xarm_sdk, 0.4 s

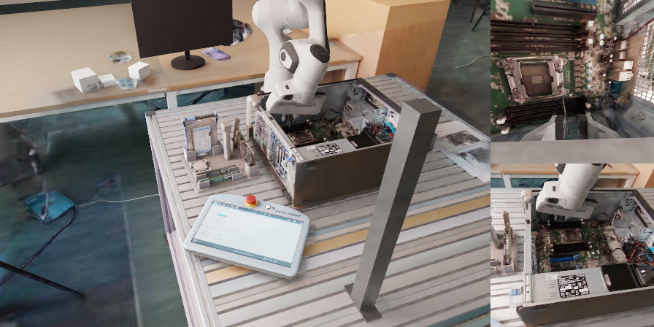R 293 111 91, -10 -32 -94, 60 -77 20, 15. Camera 1487 402 812, -74 -28 -60, -36 93 0
arm.set_servo_cartesian([292.9, 111.5, 91.4, 168.1, 15.5, 34.8])
arm.set_gripper_position(161)

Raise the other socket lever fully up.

arm.set_servo_cartesian([298.4, 106.1, 91.3, 168.5, 17.0, 36.2])
arm.set_gripper_position(196)
